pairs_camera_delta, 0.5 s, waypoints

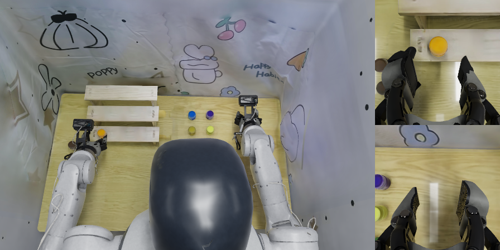R 238 -47 1279, -1 -48 87, 100 -1 0, 55. L -354 50 1225, 0 -41 91, 100 1 0, 54. Camera 1288, 0 -36 -93

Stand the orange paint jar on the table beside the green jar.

R: position x=+0 y=+0 z=+0 rotation rx=+0.0 ry=+0.0 rz=-0.1 grip=-1 | L: position x=+0 y=-14 z=+46 rotation rx=-0.2 ry=+0.0 rz=-0.1 grip=+1
